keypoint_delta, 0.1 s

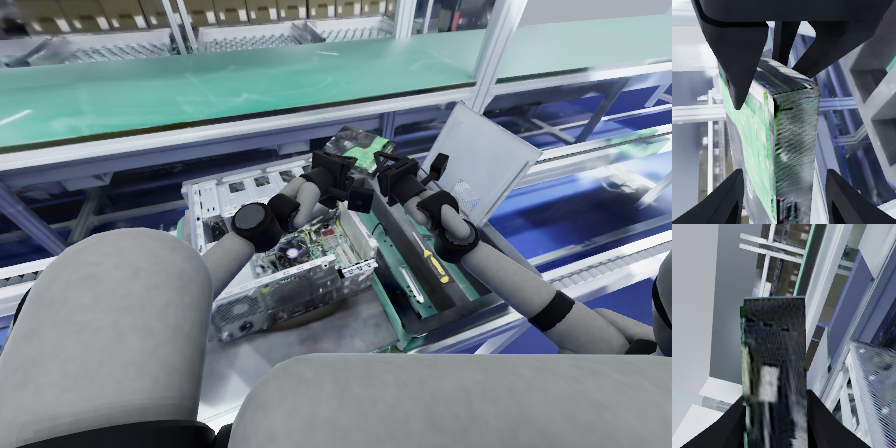R 96 336 518, -46 -10 88, 16 97 19, 26. L 33 341 490, 62 21 76, -11 98 -18, 42. Base. Camera 693, 0 72 69, 100 0 0

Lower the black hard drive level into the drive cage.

R500500500504525505495475495 L502501505500504499502496500 B500500500
